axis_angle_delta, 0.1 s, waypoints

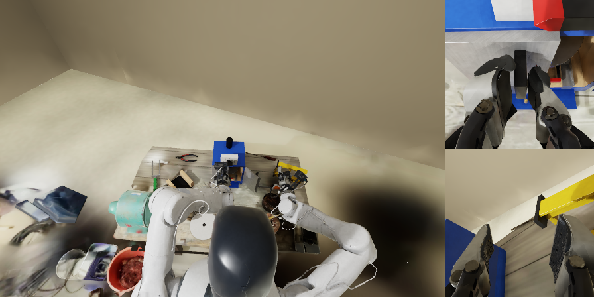R 631 -285 167, 100 1 -3, -1 -72 -69, 54. L 578 61 164, 90 5 -42, 5 -100 0, 11. Camera -42 31 1106, 65 4 -76, 9 -100 2

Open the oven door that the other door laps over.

right position: 2.1 -0.8 -0.3; rotation: 0.81 -0.21 -0.55 14.1; gripper: 5.4
left position: 0.1 0.1 0.0; rotation: 0.95 0.18 0.24 0.3; gripper: 0.3
